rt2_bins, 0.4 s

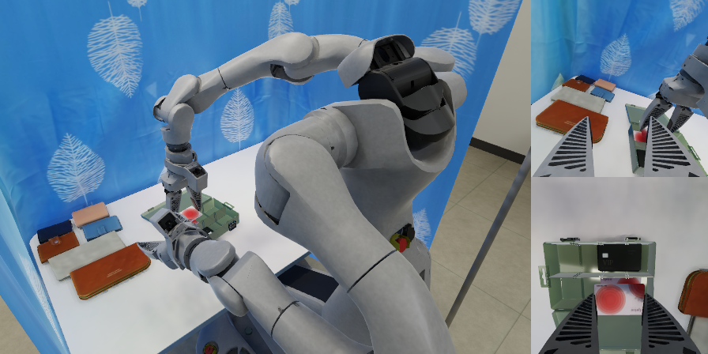R 465 170 68, 7 1 -100, -14 99 0, 79. L 350 298 159, 92 0 -40, 13 -95 29, 94. Camera -309 504 756, 63 -53 -56, -64 -77 0

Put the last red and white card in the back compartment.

0 128 128 122 128 128 128 95 128 128 128 128 128 128 53
